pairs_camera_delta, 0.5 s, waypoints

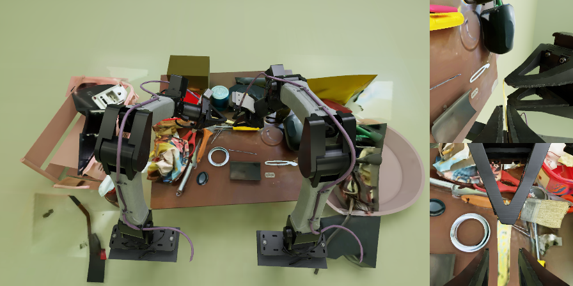R 73 -75 844, -72 32 61, 3 -87 49, 23. L 27 -80 845, 94 20 28, 34 -45 -83, 2. Camera 850, 0 -48 -87

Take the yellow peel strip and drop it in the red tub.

R: position x=-5 y=+44 z=+7 rotation rx=+0.4 ry=+4.8 rz=-11.0 grip=+1 | L: position x=-47 y=-33 z=-11 rotation rx=+2.2 ry=-14.5 rz=+1.7 grip=-2
